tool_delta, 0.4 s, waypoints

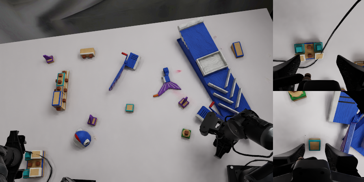R 226 802 162, -1 100 0, 55 0 84, 48. L -478 733 104, -22 96 16, -4 -17 98, 84. Camera 843, -9 91 41, 99 10 0

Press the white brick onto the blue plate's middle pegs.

R500500500500500500499 L489520460473526519501
